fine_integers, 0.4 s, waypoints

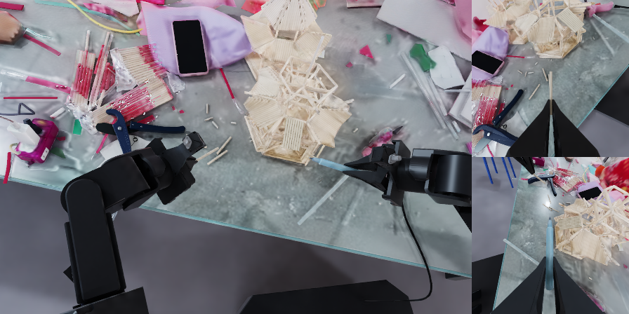R 367 100 149, 42 64 -64, 91 -35 24, 11. L 417 398 121, 47 -56 -69, -86 -47 -21, 3. Camera 152 368 699, 42 -9 -90, -10 -99 5
36716,10045,14863,-20702,-16003,-11529,1070,41735,39772,12112,22523,-14776,11091,303

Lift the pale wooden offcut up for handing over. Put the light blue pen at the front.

35070,22048,11327,-20589,-15579,-11617,0,41791,40275,11787,22742,-14812,10813,0
